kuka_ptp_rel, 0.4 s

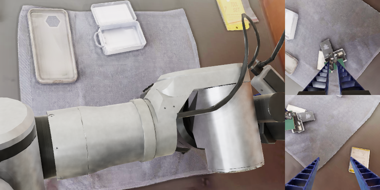R joints 2 -44 3 -122 -52 74 -111, 319 -254 82, 37 33 -87, 67 -74 0, 74. L joints -58 12 -65 -94 32 92 62, 319 -76 76, 29 -11 -95, -82 -54 -19, 20. Camera 141 201 711, 32 -37 -87, -17 -93 33

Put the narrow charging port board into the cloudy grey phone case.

R: GRIP(74.2)
L: PTP_REL {A1 0.94, A2 2.88, A3 3.21, A4 2.19, A5 -0.48, A6 -2.31, A7 -2.78}
L: GRIP(0.0)
